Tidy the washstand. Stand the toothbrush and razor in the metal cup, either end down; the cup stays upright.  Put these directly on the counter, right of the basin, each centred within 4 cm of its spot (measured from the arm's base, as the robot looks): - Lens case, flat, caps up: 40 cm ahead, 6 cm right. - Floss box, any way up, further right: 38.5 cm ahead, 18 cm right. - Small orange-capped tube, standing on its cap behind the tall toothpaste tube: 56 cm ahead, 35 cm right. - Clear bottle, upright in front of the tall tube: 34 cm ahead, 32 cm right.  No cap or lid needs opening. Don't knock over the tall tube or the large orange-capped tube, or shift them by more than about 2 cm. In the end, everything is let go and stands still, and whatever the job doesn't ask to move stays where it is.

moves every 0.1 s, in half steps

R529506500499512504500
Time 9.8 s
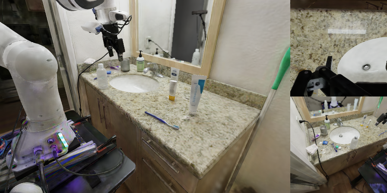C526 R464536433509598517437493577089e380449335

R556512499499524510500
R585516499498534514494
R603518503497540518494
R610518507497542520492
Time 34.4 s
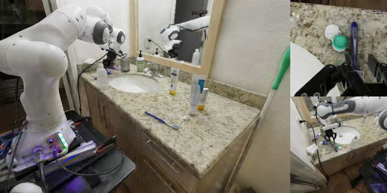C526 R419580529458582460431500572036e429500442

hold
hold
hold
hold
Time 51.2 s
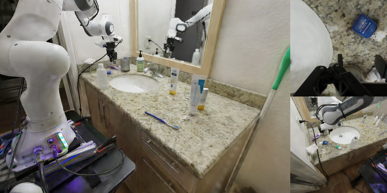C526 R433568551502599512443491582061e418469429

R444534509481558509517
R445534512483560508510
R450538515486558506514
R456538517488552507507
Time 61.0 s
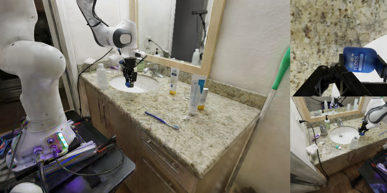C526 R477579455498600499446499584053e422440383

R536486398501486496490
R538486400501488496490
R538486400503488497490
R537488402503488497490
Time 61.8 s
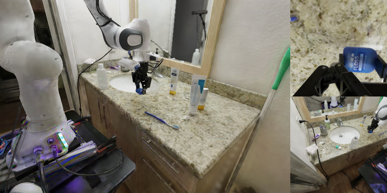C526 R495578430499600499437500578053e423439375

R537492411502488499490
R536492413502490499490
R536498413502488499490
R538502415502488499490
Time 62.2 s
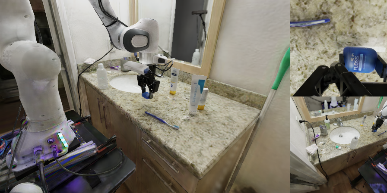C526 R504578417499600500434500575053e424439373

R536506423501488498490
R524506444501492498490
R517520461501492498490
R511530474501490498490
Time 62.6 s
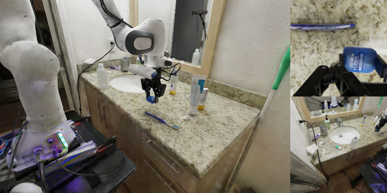C526 R509579409500600500431500572053e426439371

R508538477500490500490
R506536479500492500490
R502524484
R500512492
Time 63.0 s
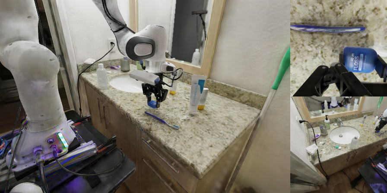C526 R510584406500600499428500569053e429441375

R499512498
R496514499
R494518498
R494516498
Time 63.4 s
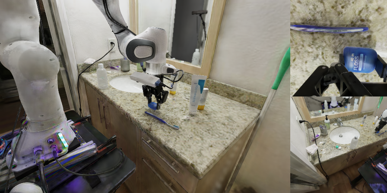C526 R511587406500600499427500569053e431441377

R492516500
R492516500
R493514502
R493512502
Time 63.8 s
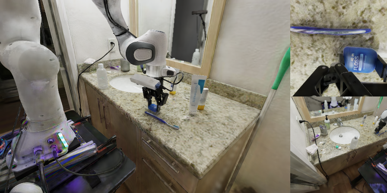C526 R511589405500600499427500569053e432442379

R493508502
R493504502
R493500504
R493498504
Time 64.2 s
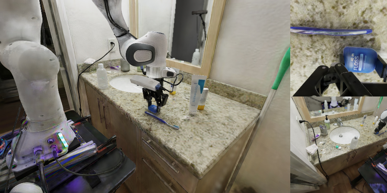C526 R511590405500600499427501569053e433442380

R491498504
R491498502
R491498502
R491498502
R491498502
R491498502
R491498502
R491498502
R491498502
R491498502
R492498500
R494496500
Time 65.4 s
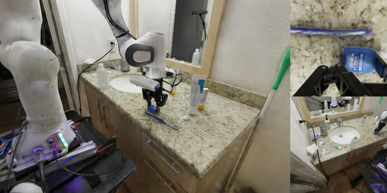C526 R510590406500600499427501569053e433442380

R496496501
R498494501
R498494501
R498494501
R498494501
R498496501
R498496501
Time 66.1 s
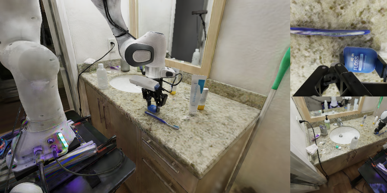C526 R510590406500600500427500569053e432442380

hold
hold
hold
hold
R498500499500500500523
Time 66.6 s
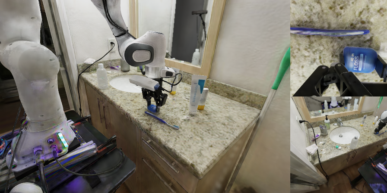C526 R510590406500600500427500569053e432442379

R498500499500500500523
R498500499500500500523
R500500500500500500517
R500500500500500500508
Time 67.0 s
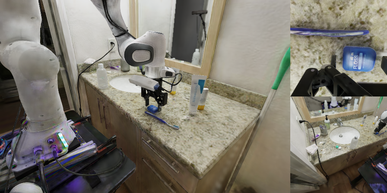C526 R510590406500600500427500569077e432442379

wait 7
R500474500501504502500
R500448500501506502500
R499440496504522509500
R500438492505536514500
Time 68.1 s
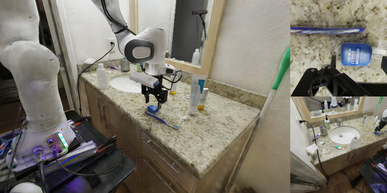C526 R510586407500600502429498571077e430441376

R504446485503548518500
R507456481503554519500
R510464478502556521495
R513470475502556523495
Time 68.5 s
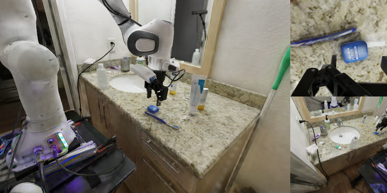C526 R510579404492599508450489586074e427440371

R519474470501558525491
R522476465501558525495
R526480457501558527491
R530486452499556527495
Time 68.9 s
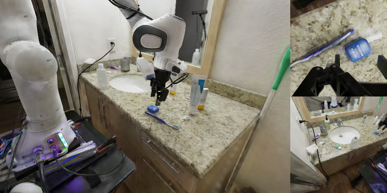C526 R511575400484597516477481595064e428440370

R533492447496556528491
R536498444496556528495
R540502438496556530491
R541506434496556530494
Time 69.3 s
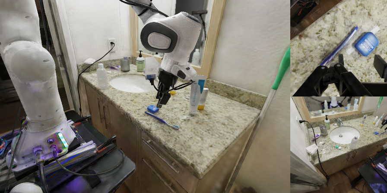C526 R514573393479595523501477597055e431441370

R541508434495554532490
R538510438495554534495
R535514447494554536492
R534516453492554535500
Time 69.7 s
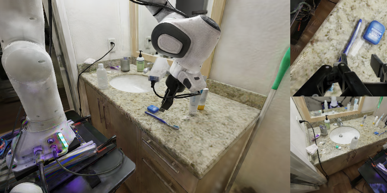C526 R518573385474591531529477593046e438443373

R530520460492552537490
R524522465491550539494
R520520474492536531500
R516522480491536533500
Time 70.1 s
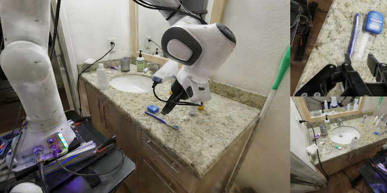C526 R520575380469587538554484582035e446447376

R512522485490538535500
R511518489492532531500
R509520488491524526500
R507522491492520523500
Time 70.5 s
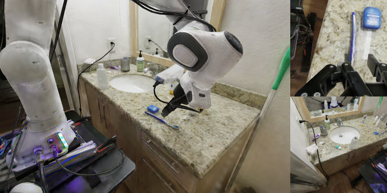C526 R521578380465584541566491575035e451450378

R504522495492520523500
R504520495492518521500
R504516493493514517500
R507510491494510513500
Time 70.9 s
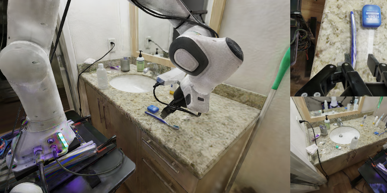C526 R520580380464583542570495571035e453452379

R506506493497508512500
R506504493497506512500
R506502493497506512500
R506504493495506511500
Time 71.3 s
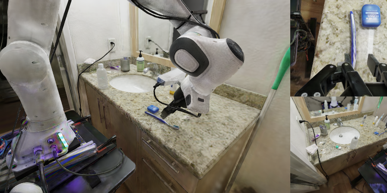C526 R520580380463583543571495570035e453452379

R504504493495506511500
R504504493495506511500
R504504493495504511500
R504504493495504511500
R504506493495504511500
R504506493495504511500
R504506493495504511500
R504506493495504511500
R504504493495504509500
R504506493495504509500
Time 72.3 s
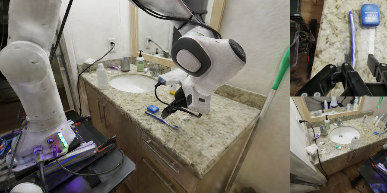C526 R521580380462582542572497569035e454453379

R502504494496502505500
R501502496
hold
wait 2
R493514502499498504500
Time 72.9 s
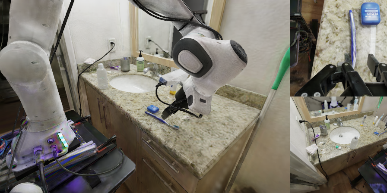C526 R521580379462582542572499569035e455454380

R490524506499494504500
R488532507499490504500
R490532506498490501500
R493528502498492499500
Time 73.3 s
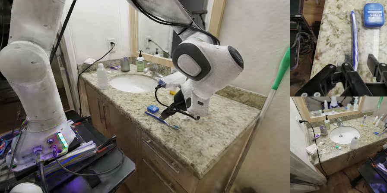C526 R519584381458581541571501570035e457455381

R496526499501494498500
R499524498501494496500
R501524498502496494500
R504520499502496494500
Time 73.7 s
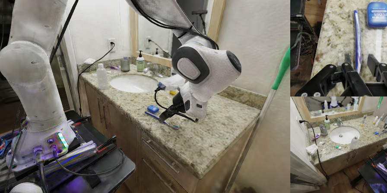C526 R518586381457581540570502571035e458456382

R504520499502496494500
R504520499500496494500
R506518500500498492500
R507516498500498492500
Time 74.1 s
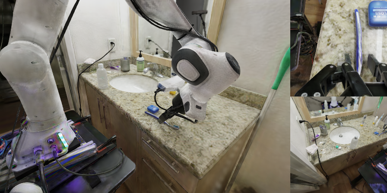C526 R518587382456581539570503572035e459457382

R507512498502498492500
R505510497502498492500
R505510497502498492465
R505510497502498494465
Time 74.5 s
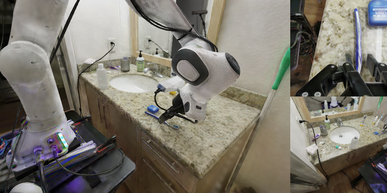C526 R518588381457581540570503572028e459457382

R504510499502498494468
R504510499502498494477
R504510499502498494486
R504510499502498494491
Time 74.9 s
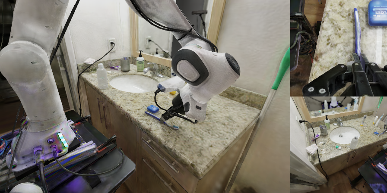C526 R518588381457581540570503571009e459457382

R504510499502498494491
R505510497502498494491
R503510497
R503510497
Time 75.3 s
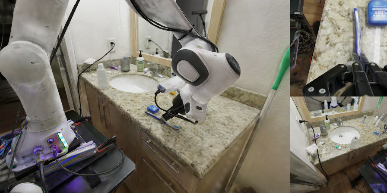C526 R518588382457581540569501572009e459457382

R501510498
R501510498
R501510498
R501510498
R501510498
R501510498
R501510498
R501510498
R501510498
R501510498
R503488497496496491491
R507466496495494486491
R508446494495490482491
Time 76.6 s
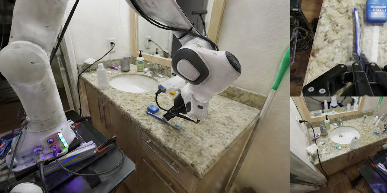C526 R521587381460583539569499573009e458456382

R500426494495488480491
R489424503496486478491
R478428511496486476491
R470436519496484476491
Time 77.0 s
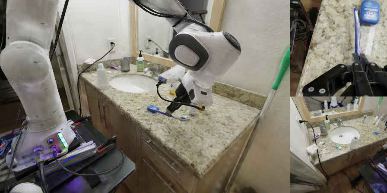C526 R524579382467588535563493577009e450450379

R465442522496484476491
R458440538495482472491
R454438556494480467491
R446442574496480468491
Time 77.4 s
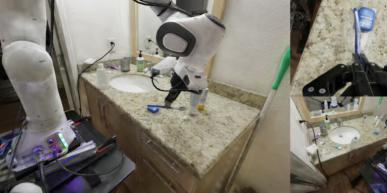C526 R522572387477593530554487583009e439444374

R441446587498482470492
R438452591499482473491
R438460589497482472491
R441466587497482472491
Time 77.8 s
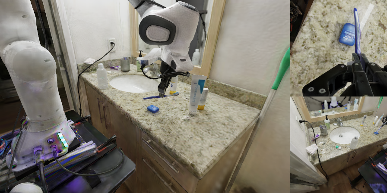C526 R517566401488596526542481589009e426439367

R441470586497482472491
R443472586497480472491
R446472585499480473491
R446472585499480473491
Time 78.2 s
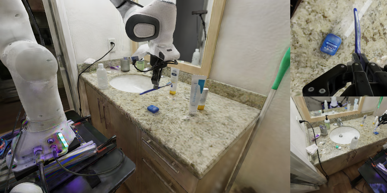C526 R512562415499597524529477593009e419438362

R448474583501480475491
R448474583502480476491
R451474582502480476491
R451474582503480474491
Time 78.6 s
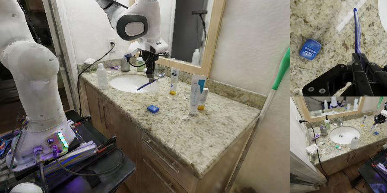C526 R507559428508596525516474595009e414438360

R451474582503480474491
R451474582502480476491
R451476582504480476491
R453476582504480478491
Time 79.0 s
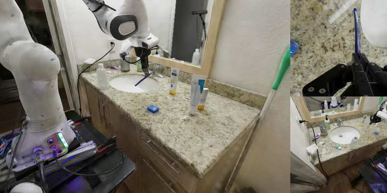C526 R502556442518594528502471596009e412437361

R453476580506480479491
R454476583506480479491
R454476583506480479491
R456478583505480481491
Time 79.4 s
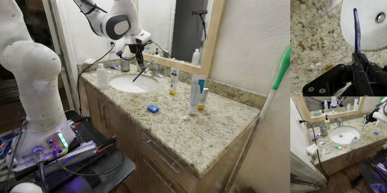C526 R497552455524591533488469594009e411437363

R458480584503480480491
R460484586503478480491
R464484587503478482491
R467484590505480483492
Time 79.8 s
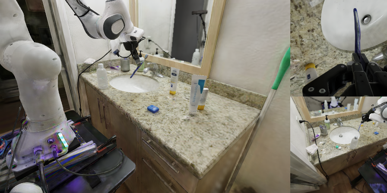C526 R490549468529588538474469591009e410437365

R468482595505480483491
R470480595504480485492
R472482596504480485491
R474480595502480484492
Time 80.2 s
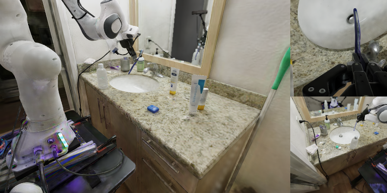C526 R485546481531584544462469587009e411437370

R476480595503480482492
R476480595502480484491
R475482597504480485492
R475482597504480486491
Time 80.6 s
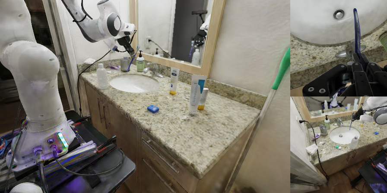C526 R480542495533581548450472582009e413438376

R475480597504480486491
R475480599504480486492
R475480599504480486491
R475480599502480486491
